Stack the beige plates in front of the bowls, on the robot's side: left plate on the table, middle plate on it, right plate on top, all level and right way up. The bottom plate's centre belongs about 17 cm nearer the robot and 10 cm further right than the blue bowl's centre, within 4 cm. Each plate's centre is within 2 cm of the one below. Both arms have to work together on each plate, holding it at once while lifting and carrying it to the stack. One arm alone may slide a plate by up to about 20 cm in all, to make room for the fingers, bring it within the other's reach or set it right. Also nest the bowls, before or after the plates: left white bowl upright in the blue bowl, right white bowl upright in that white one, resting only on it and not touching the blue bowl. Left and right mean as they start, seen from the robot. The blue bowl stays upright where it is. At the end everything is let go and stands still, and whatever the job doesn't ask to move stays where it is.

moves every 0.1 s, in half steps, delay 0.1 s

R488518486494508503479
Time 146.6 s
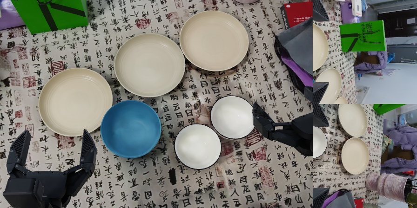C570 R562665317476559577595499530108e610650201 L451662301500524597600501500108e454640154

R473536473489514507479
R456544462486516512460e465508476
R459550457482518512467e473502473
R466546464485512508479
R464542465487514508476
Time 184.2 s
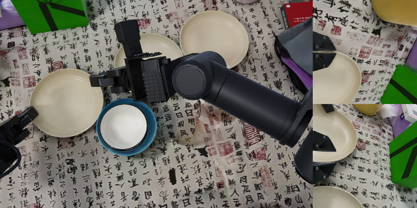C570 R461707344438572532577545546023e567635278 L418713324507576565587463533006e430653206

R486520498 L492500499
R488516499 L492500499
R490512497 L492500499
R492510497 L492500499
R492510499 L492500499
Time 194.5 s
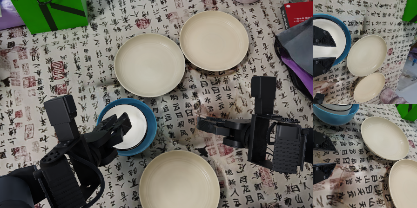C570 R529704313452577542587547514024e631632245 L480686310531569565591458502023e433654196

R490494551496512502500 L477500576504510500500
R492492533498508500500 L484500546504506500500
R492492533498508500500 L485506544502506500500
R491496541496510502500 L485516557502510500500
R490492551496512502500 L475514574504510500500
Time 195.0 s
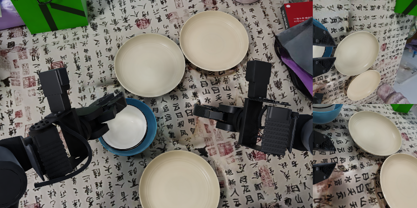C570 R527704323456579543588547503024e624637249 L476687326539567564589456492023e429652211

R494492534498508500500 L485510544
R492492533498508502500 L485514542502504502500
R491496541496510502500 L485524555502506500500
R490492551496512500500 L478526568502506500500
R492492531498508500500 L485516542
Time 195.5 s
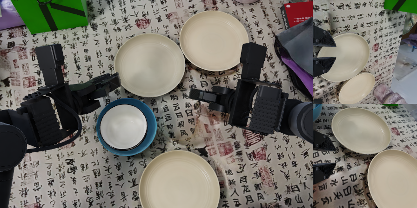C570 R526704332460581544589546495024e618640253 L474691338543565563588455486023e427649222

R490492531498506502500 L485518542502502502500
R493498541496510502500 L483528554502504500500
R490494547496512502500e461514520 L483530558500504500500
R492492531498508500500e473512511 L487520541
R493492525498506502500 L490516533502502502500
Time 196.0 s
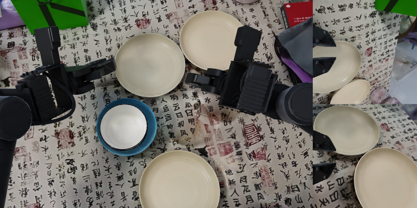C570 R524703340464582544588546487024e611642258 L470696351546564562587454482023e427645233

R495496528498506502500 L490518531502504500500
R495496526498506500500 L490518529
R496496520498506500500 L491516525
R496496516 L494512519
R497496512 L494510515500502502500
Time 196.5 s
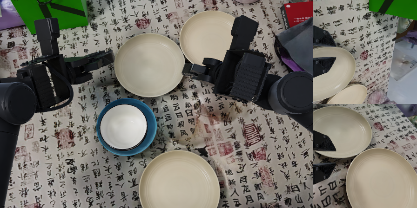C570 R523703346466583544587545482024e607643261 L469700358547563561587454480023e428642240

R497496510500502502500 L494508513
R497498510498504502500 L494508513
R497498510 L495510511
R497496512 L495510511502502500500
R497496508 L495508509
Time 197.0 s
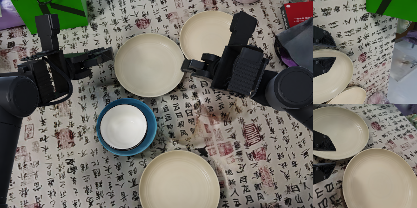C570 R523703348467584544587545479024e605642263 L468701361548563561586454479023e429641244

R498498504 L496506503
hold
hold
hold
hold
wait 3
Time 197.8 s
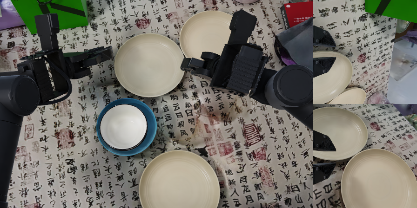C570 R523703349467584544587545479024e604642263 L468702362548563561586455478023e430641245

hold
R493516505 L510518503
R487530508 L517530506
R487532505 L522532503
R489526505 L514524504
R491522505 L512520503
R494520503 L510518503
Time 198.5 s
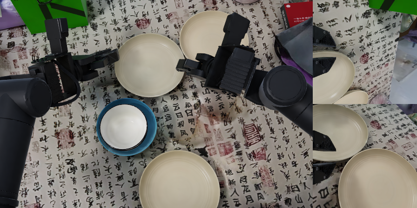C570 R520709351466583544586546479024e601643264 L472709363548563561587455478023e433641246

R494516501 L508514503
R496512502 L506510503
R496512502 L506510503
R496514502 L506510503
R496514502 L506510503
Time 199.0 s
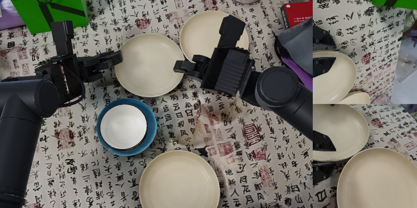C570 R518712352466583544586546479024e599644265 L474712364548563561587455478023e436642247

R498508500 L504506500
hold
hold
R500502500500502498476 L498502500500500500477
R500502500500502498476 L498502500500500500477
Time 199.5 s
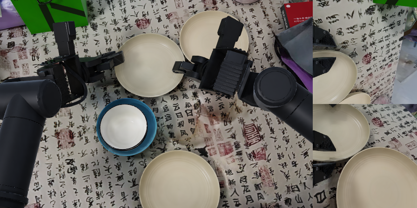C570 R518713352467583544586546479016e598644265 L474712364548563561586455478015e436642248

R498502498500500500485 L498502500498500500485
L502500500498500500495
L502498500500500500495
L502500498500500500495
hold
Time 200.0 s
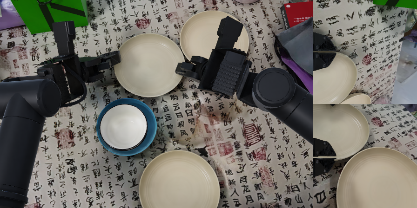C570 R518713352467583544587545479005e598644265 L474712364548563561587455479005e435642247

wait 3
R494472497 L496470498
R490442497 L493442495
R487412494502498500497 L487410490502498498495
R486398486502496500497 L487398478502496498495
R493420471502494502497 L493420461504494498495
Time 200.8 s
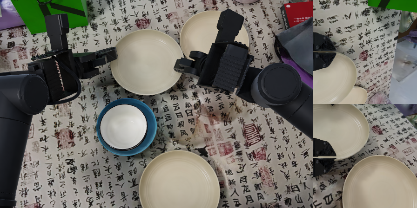C570 R516699348467584543587544479005e600643265 L471698360547565560587455481005e431642243

R503446458502492502497 L502446448504494498495
R508466447500492500497 L508466434500494500495
R504480468e513508479 L505480460
R508488469500496502497e515510476 L507488459502496498495
R512490453500494502497 L511490441500494498495
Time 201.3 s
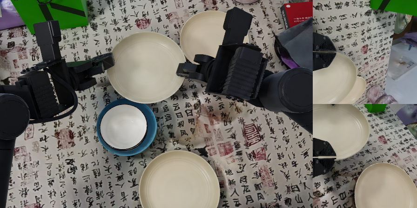C570 R517690339464584542588545484005e606643261 L472689348543563564588455485005e428647230

R517490442500492500497 L515492429500494498495e517532429
R510492463 L512496453e515522456
R512496463500496500497 L512498453500494500495
R516496452500494500497 L515496441500492500495
R519500442500492500497 L519500428500494498495
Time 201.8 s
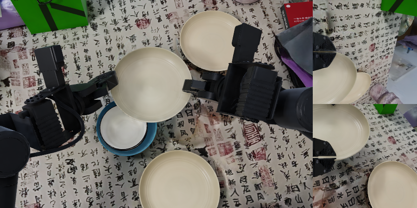C570 R520689328463584540589545489005e612643255 L475688335540563566589455489005e430652217

R512500463 L512500453
R512500463500496502497 L512500453500496500495
R516496454500494502497 L515498441500492500495
R519498442500494500497 L519502428498492498495
R510498463 L512502453
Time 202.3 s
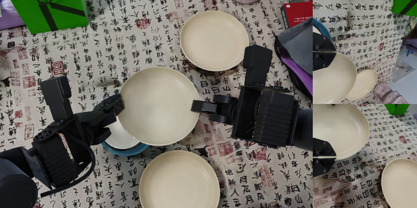C570 R524689314460584537589545494005e621640247 L479688319536563568589455495005e434654200

R510500463500496500497 L512500453500496500495
R515498456500492500497 L515498439500494500495
R519500444500492500497 L519502428500492500495
R512500463e520492470 L514502453
R513500461500496500497e518492468 L514504451498496500495
